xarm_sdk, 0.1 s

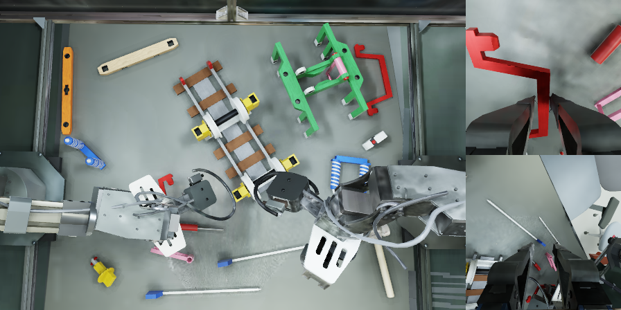R -93 -133 242, -45 21 -87, -71 50 50, 25. L -29 161 59, 5 21 -98, -88 -46 -14, 12. Camera -4 0 845, 13 -1 -99, 1 -100 1
right.set_servo_cartesian([-93.2, -132.6, 242.4, 150.2, -4.3, -122.8])
right.set_gripper_position(318)
left.set_servo_cartesian([-29.3, 161.4, 58.9, -171.6, 9.2, -60.9])
left.set_gripper_position(150)

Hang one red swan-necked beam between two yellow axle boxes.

right.set_servo_cartesian([-77.0, -109.5, 258.5, 150.6, -4.1, -124.1])
right.set_gripper_position(314)
left.set_servo_cartesian([-26.5, 149.9, 70.9, -167.7, 6.0, -64.3])
left.set_gripper_position(0)
